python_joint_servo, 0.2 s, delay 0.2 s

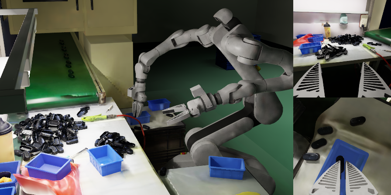R joints 8 -77 -85 -101 54 -54 22, 443 -387 -169, 13 12 -98, 64 -77 -1, 13. L joints 127 -3 -8 -164 -6 16 -5, 349 260 101, 94 0 -33, 0 -100 0, 119. Camera 603 1720 740, -10 -93 -34, -99 11 0
right.servo_j([0.146, -1.346, -1.479, -1.766, 0.941, -0.935, 0.383])
right.gripper.move(0.013)
left.servo_j([2.217, -0.056, -0.145, -2.863, -0.097, 0.281, -0.089])
left.gripper.move(0.119)

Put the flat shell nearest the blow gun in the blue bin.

right.servo_j([0.150, -1.343, -1.479, -1.756, 0.936, -0.937, 0.393])
right.gripper.move(0.015)
